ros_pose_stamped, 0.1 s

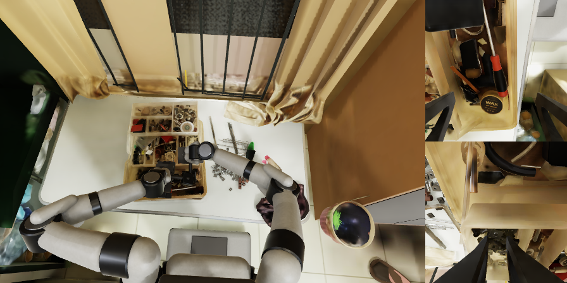R 446 96 137, 26 1 -97, -7 100 -1, 20. L 307 180 204, 1 0 -100, -100 0 -1, 89. Camera 63 1 1220, 39 1 -92, 6 -100 1
right_pose: {position: {x: 0.4463, y: 0.0965, z: 0.1371}, orientation: {x: -0.038, y: 0.990, z: 0.000, w: 0.132}}
right_gripper: {position: 0.0199}
left_pose: {position: {x: 0.3074, y: 0.1801, z: 0.2036}, orientation: {x: -0.706, y: 0.709, z: -0.002, w: 0.005}}
left_gripper: {position: 0.0892}

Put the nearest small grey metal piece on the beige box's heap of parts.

right_pose: {position: {x: 0.4467, y: 0.0955, z: 0.1416}, orientation: {x: -0.038, y: 0.991, z: 0.000, w: 0.132}}
right_gripper: {position: 0.0222}
left_pose: {position: {x: 0.3058, y: 0.1789, z: 0.2025}, orientation: {x: -0.706, y: 0.708, z: -0.002, w: 0.005}}
